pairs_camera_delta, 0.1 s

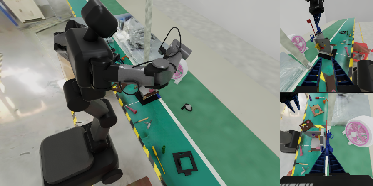R 154 -166 1256, -27 29 92, 86 -36 37, 8. L -134 -209 1388, 80 58 -15, -57 68 -45, 30. Camera 1081, 1 -69 -73

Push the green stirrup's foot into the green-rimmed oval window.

R: position x=+0 y=+0 z=+0 grip=-8 | L: position x=-14 y=+11 z=+12 rotation rx=-8.0 ry=-7.7 rz=-1.5 grip=+1
